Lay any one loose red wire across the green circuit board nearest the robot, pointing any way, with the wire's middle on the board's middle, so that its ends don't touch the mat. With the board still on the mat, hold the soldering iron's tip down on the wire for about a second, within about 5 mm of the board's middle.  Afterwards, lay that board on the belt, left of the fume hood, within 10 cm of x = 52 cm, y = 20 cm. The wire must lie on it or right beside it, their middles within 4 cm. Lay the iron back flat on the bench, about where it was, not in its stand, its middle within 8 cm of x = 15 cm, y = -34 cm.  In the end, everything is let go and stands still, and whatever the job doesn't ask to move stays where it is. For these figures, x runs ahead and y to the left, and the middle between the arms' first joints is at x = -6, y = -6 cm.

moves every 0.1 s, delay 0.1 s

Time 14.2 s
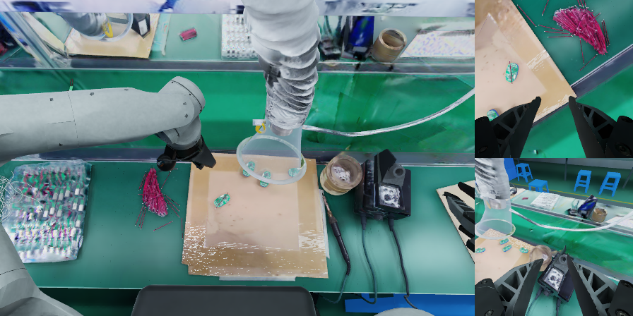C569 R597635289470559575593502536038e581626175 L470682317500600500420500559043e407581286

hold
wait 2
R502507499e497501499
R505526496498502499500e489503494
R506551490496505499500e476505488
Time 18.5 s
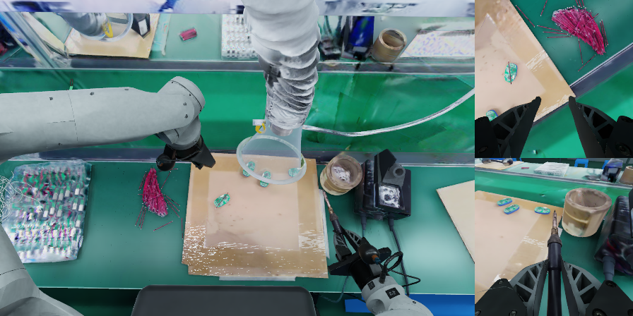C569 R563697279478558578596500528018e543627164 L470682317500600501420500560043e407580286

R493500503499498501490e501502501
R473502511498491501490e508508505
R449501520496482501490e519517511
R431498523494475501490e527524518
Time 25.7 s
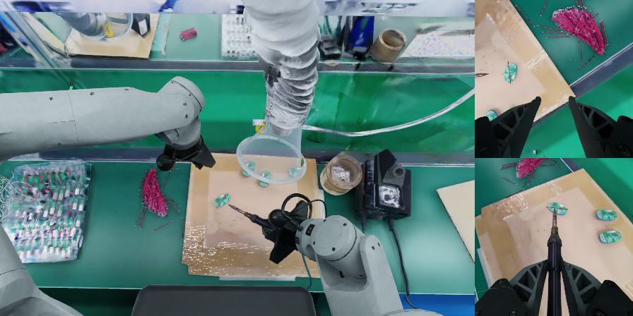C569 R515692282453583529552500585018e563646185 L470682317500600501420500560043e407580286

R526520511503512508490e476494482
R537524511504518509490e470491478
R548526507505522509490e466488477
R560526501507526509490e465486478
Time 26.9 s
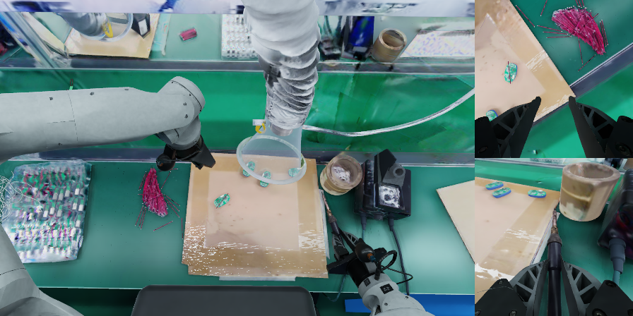C569 R565708279478561576596501527018e537635170 L470682317500600501420500560043e407580286

hold
hold
R501500499500500500520
R501500499500500500520
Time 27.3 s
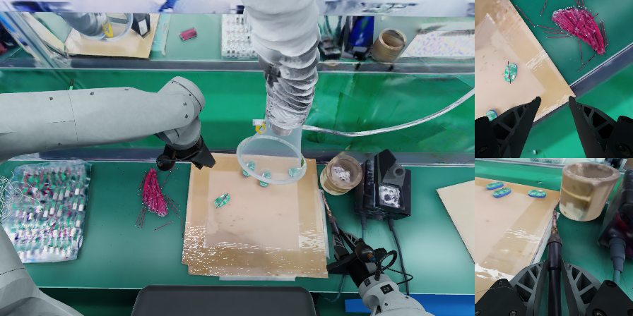C569 R565708279478561576596501527020e537635170 L470682317500600501420500560043e407580286

R500500499500500500517
hold
hold
hold
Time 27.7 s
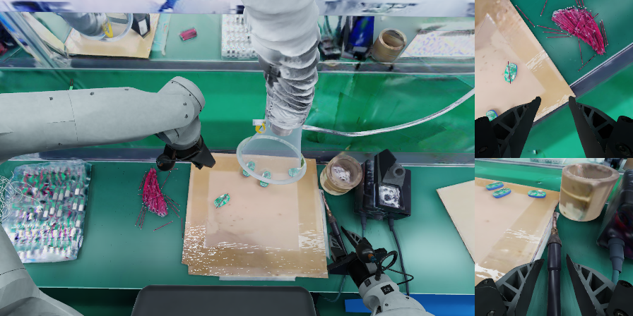C569 R565708279478561576596500527036e536635170 L470682317500600501420500560043e407580286

hold
R500493500
R500484500
R502476495
R504472488
R505471485
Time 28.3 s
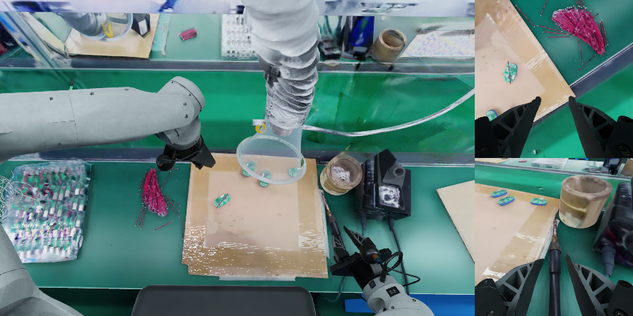C569 R566700277478560577596501527036e535631167 L470682317500600501420500560043e407580286

R505471485
R503483491
R502495496e503493495
Re504497498
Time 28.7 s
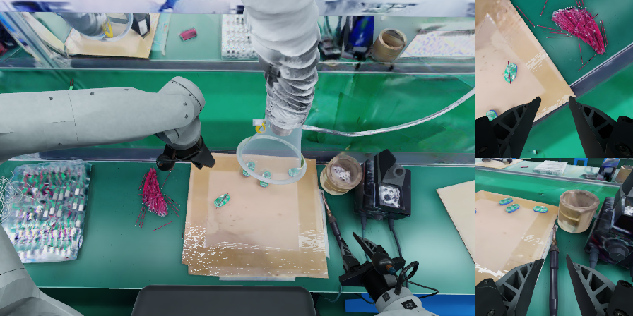C569 R567692273478561577596501527036e534626164 L470682317500600501420500560043e407580286

hold
hold
hold
L510511490500506501500e509505506
L533535466500519502500e528517518
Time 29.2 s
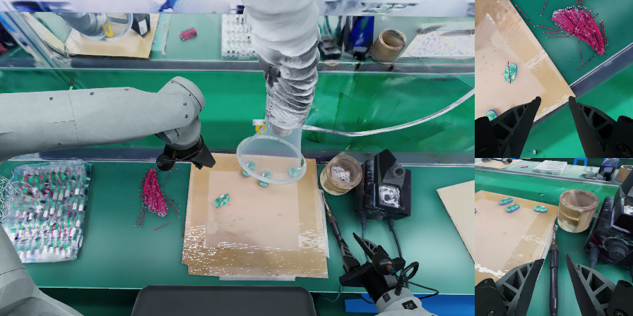C569 R567692273478561576596501527036e535625164 L471683317500600501421499561043e409581287

L554552438498530501500e544528524
L549545436497527499500e540527519
L524522464497513499500e520514508
L505506489499503500500
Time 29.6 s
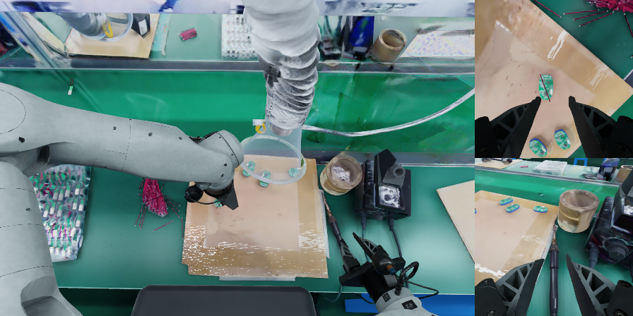C569 R567692273478561576596501527036e535625163 L488698298500600501444500583043e421589293

hold
hold
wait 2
L500511499e505503502
L500531499e515508505
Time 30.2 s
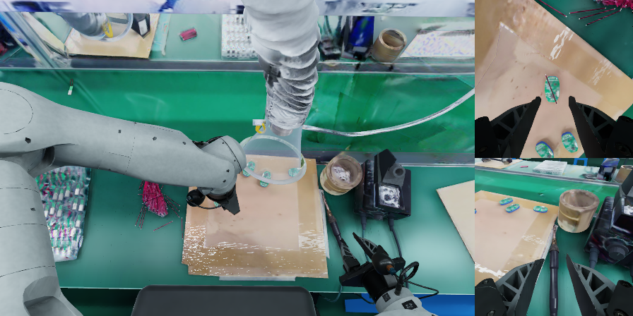C569 R567692273478561576596501527036e535625163 L488700298500600501444499583043e423590294

L499536499499501500500e518510505
L498521499e511506503
L499505501
hold
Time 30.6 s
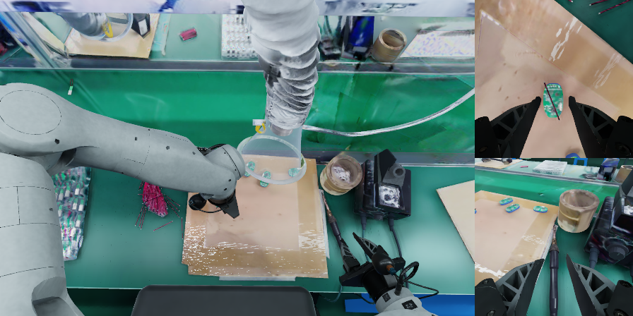C569 R567692273478561576596501527036e535625163 L488709298500600500445500584043e427592295

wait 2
L500500501501500500494
L500500501501500500494
L500500500500501500488
L500500500500501500488
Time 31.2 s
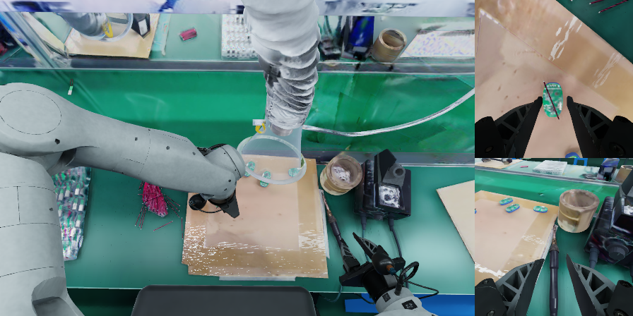C569 R567692273478561576596501527036e535625163 L488709298500600501445500584034e427592295

L499500500500500501488
L499500500500500501488
L500500500500500500488
L500500501500500500488
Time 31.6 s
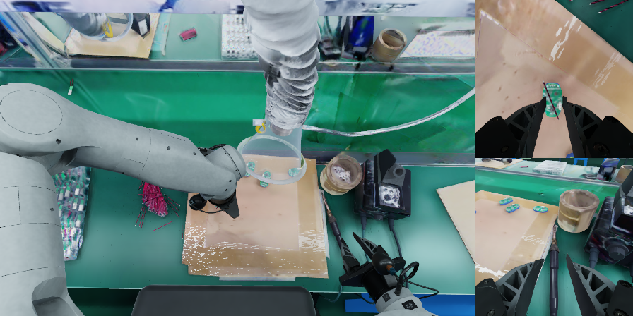C569 R567692273478561576596501527036e535625163 L488709298500600500445500584025e427592295

L500500501500500500494
L500500501500500500494
L500495501500500500494
L500490501500500500504
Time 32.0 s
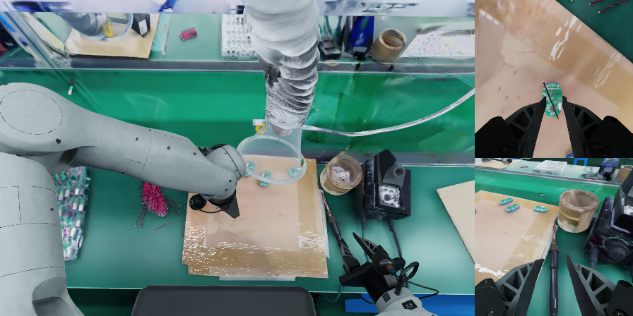C569 R567692273478561576596501527036e535625163 L488709298500600500445500584025e426591295

L486479502
L471471505
L464467508e469463486
L464467508e471462483
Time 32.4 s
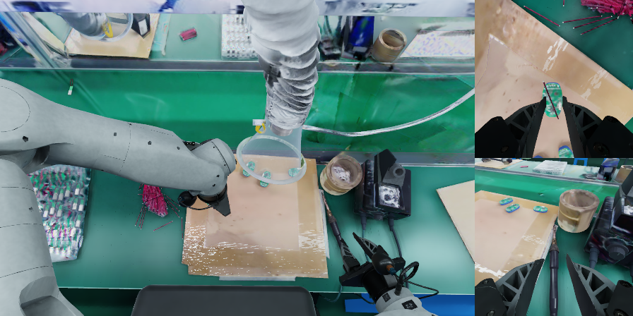C569 R567692273478561576596501527036e535625163 L479699298500600499446501584026e418583292

L464467510
L464467509
L478480506
L493492504e497488495
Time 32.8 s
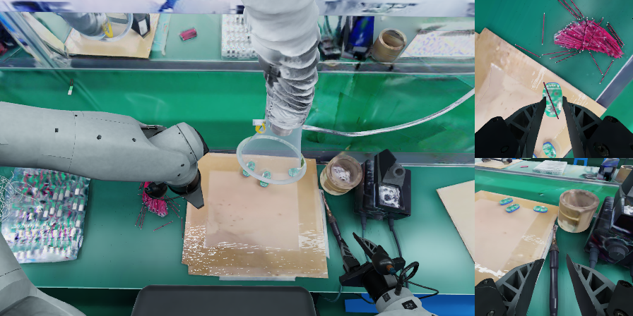C569 R567692273478561576596501527036e535625163 L467689300500600500446500584026e409574286

Le505492501
hold
hold
hold
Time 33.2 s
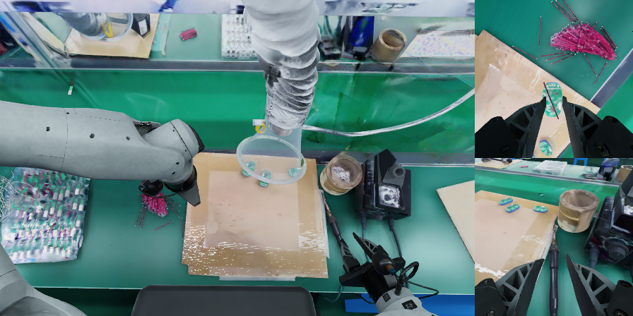C569 R567692273478561576596501527036e535625163 L466687301500600500445500584026e408571285

L500500501e500500500
L499502508500497500500e501502502
L498505518501493501500e503505504
L497508527502490501500e505509506
L497510534502487501500e507511507
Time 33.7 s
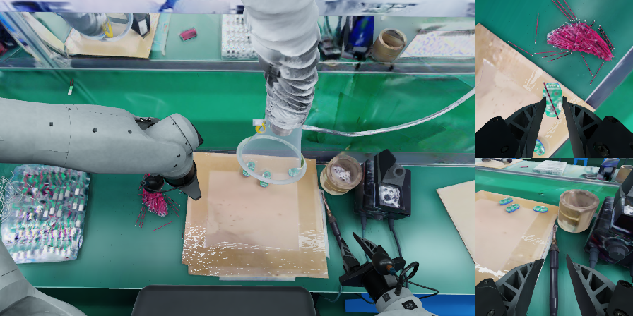C569 R567692273478561576596501527036e535625163 L466689307499600501439498579026e409573286

L495511540502484501500e508514508
L494513544502482501500e510517509
L492514547502480501500e511519509
L490515548502479501500e512521509
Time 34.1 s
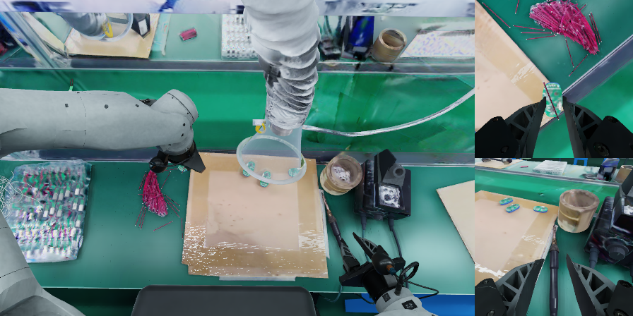C569 R567692273478561576596501527036e535625163 L463693324497600503421496561026e413579289

L488516548502477501500e513523509
L486517546502476500500e513525508
L485518543502475500500e513526507
L482518539501474500500e514527506
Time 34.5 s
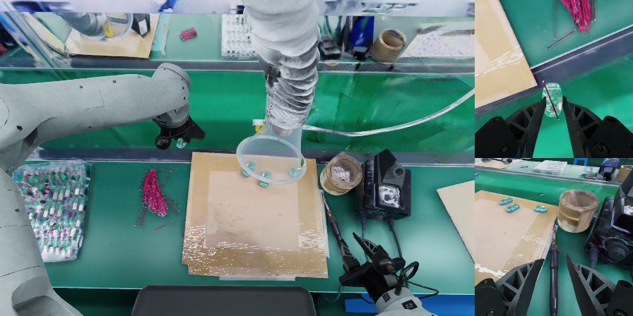C569 R567692273478561576596501527036e535625163 L457699343495600505405494530026e418588292

L481519534500474499500e515528505
L479519530500474498500e514528503
L479519525500475498500e514528502
L478519519499475499500e514527501
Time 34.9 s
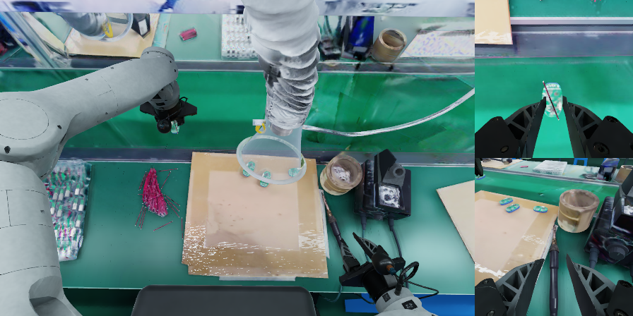C569 R567692273478561576596501527036e535625163 L449706357496600504400496494026e423598294

L478519514499476498500e514526499
L479518509499478498500e512524498
L479517505499480499500e511522497
L482515502499482498500e510520497
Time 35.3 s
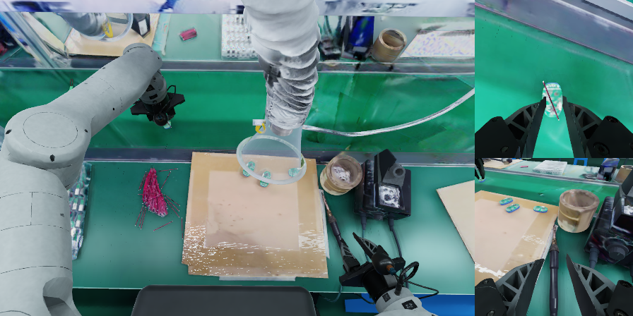C569 R567692273478561576596501527036e535625163 L441712362497600502407498462026e428607293

L484513500499485498500e509517497
L486511499499488499500e508514497
L490509498499491499500e507511498
L494506498499495499500e505507499
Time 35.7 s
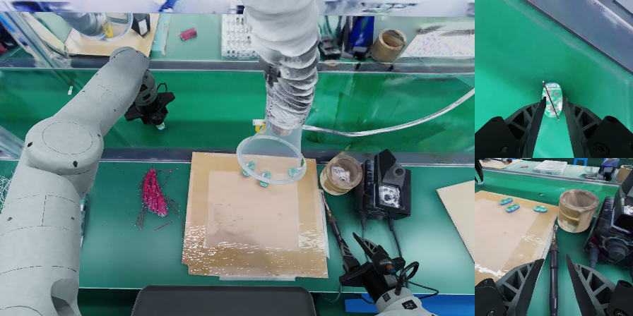C569 R567692273478561576596501527036e535625163 L436716362500600501415500447026e430612292

L497503498e503504499
L499501498
hold
L498500500
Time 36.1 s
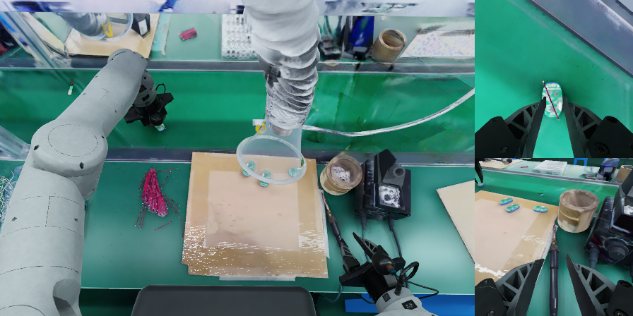C569 R567692273478561576596501527036e535625163 L435716361500600500416500446026e431613292

hold
hold
L499501498
L499501498
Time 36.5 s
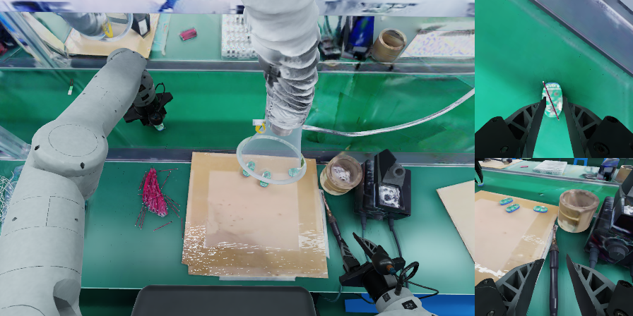C569 R567692273478561576596501527036e535625163 L435716362500600500416500445026e431613292

hold
hold
hold
L498501500
hold
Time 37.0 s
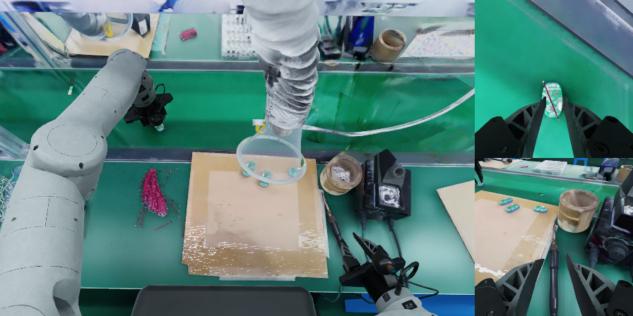C569 R567692273478561576596501527036e535625163 L435716361500600500416500445026e431613292

L500502500
L502502500
L502502500
L501502500
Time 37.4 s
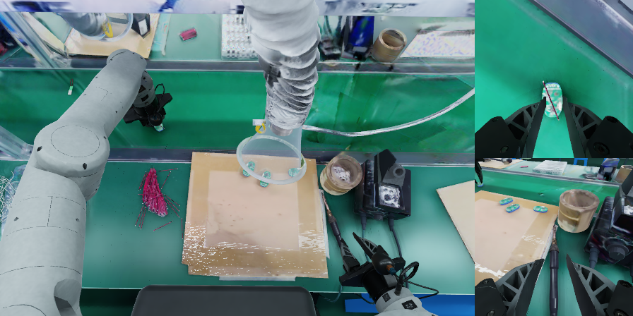C569 R567692273478561576596501527036e535625163 L435717362500600500416500445026e432614292

L501502500
L501502499
L501502499
L500502500
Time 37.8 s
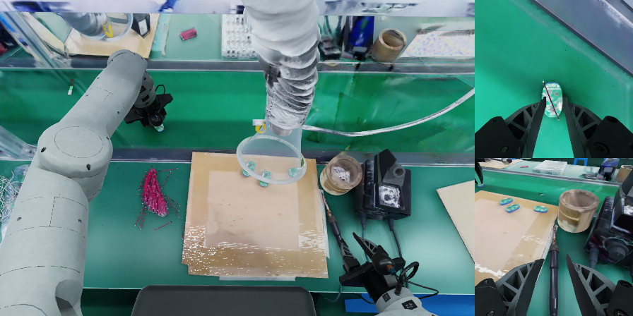C569 R567692273478561576596501527036e535625163 L435717361500600500416500445026e433614292

L500502500
L500500500
hold
hold
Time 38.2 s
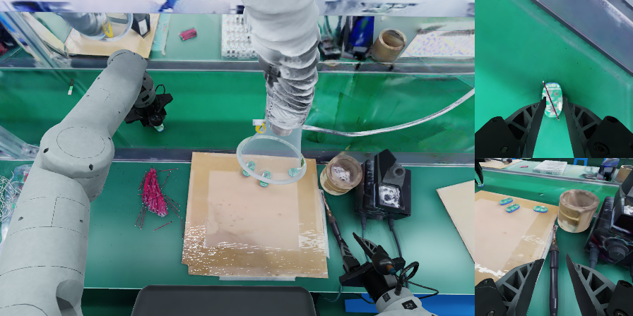C569 R567692273478561576596501527036e535625163 L435717362500600500416500445026e433614292

hold
L500500500500500500517
L500500500500500500517
L500500500500500500512
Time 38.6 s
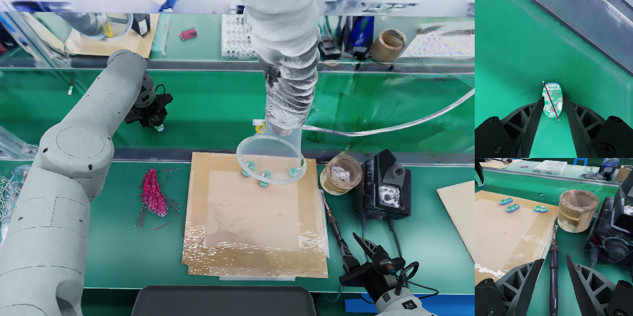C569 R567692273478561576596501527036e535625163 L435717362500600500416500445041e433614292

hold
hold
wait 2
L500494500
L500488500
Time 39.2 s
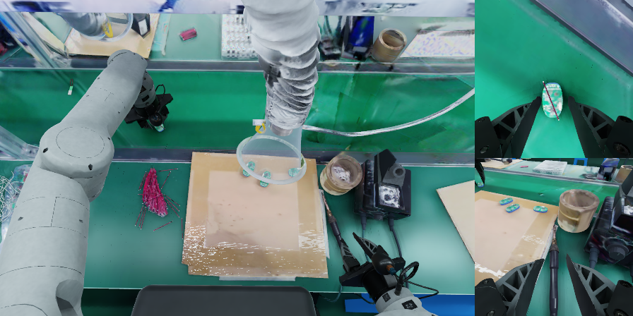C569 R567692273478561576596501527036e535625163 L435717361500600500416500445042e431612292

L498471504
L496458507
L495451511
L495451510
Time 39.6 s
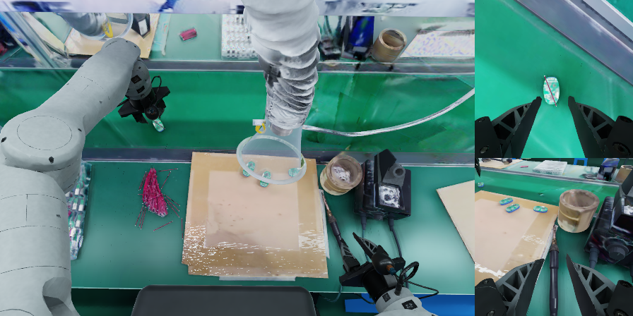C569 R567692273478561576596501527036e535625163 L434704362500600499416499446042e424605293

L498470507
L499488505
hold
hold
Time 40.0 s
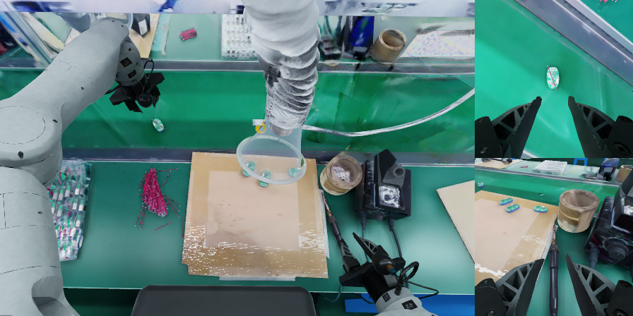C569 R567692273478561576596501527036e535625163 L433696364500600500416500445042e421599293

hold
hold
hold
hold
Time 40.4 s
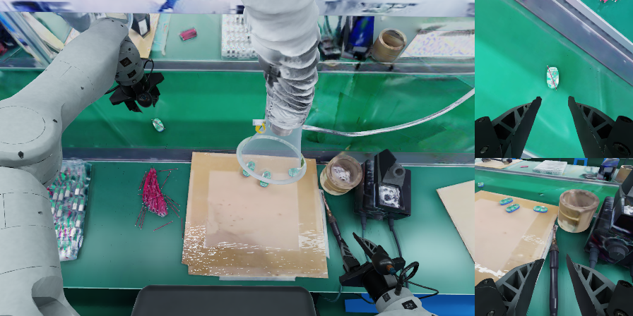C569 R567692273478561576596501527036e535625163 L433696364500600500416500445042e421599293

hold
hold
hold
hold
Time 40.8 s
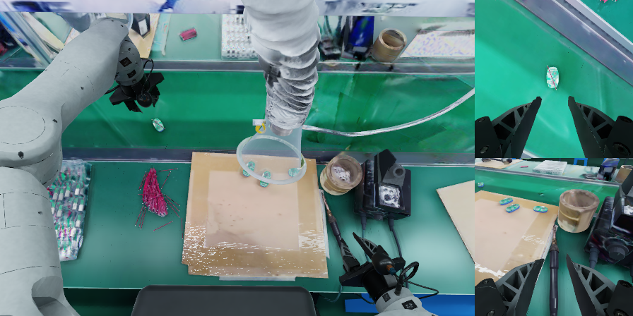C569 R567692273478561576596501527036e535625163 L433696364500600500416500445042e421599293

hold
hold
hold
hold
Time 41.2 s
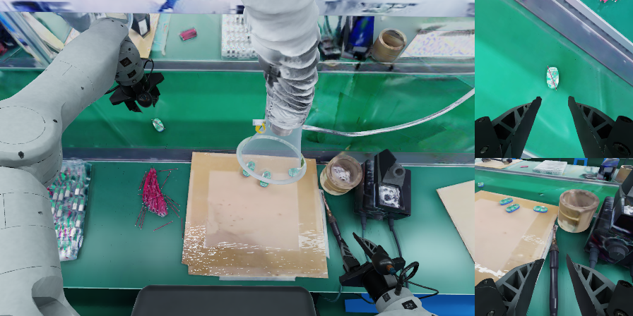C569 R567692273478561576596501527036e535625163 L433696364500600500416500445042e421599293

done
